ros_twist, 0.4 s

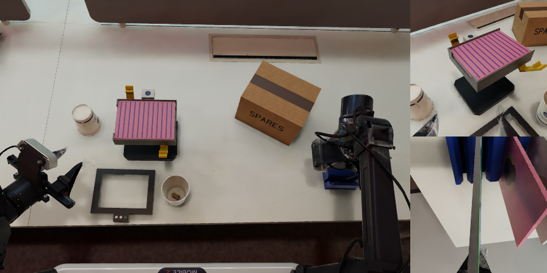R 293 -441 197, 10 -51 -86, 99 -2 13, 5. L 277 229 250, 75 -54 -38, -58 -81 0, 49. Camera 8 -11 957, 41 -6 -91, -2 -100 6

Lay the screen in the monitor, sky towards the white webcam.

right_twist: {linear: {x: -0.023, y: 0.027, z: 0.005}, angular: {x: 0.00, y: -0.05, z: -0.01}}
right_gripper: {position: 0.000}
left_twist: {linear: {x: 0.000, y: 0.000, z: 0.000}, angular: {x: 0.00, y: 0.00, z: 0.00}}
left_gripper: {position: 0.050}
